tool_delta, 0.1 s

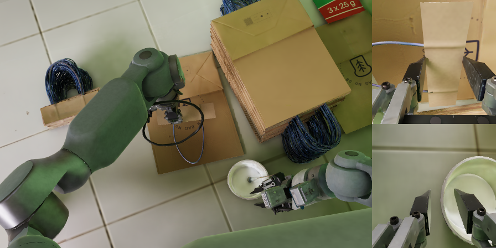R 179 1150 117, -54 84 -6, -36 -16 92, 29. L -20 1139 342, 17 99 0, -14 2 99, 43. Camera 1201, 0 96 26, 100 0 0

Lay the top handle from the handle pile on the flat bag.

R519509469499500500501 L498493527499498488489
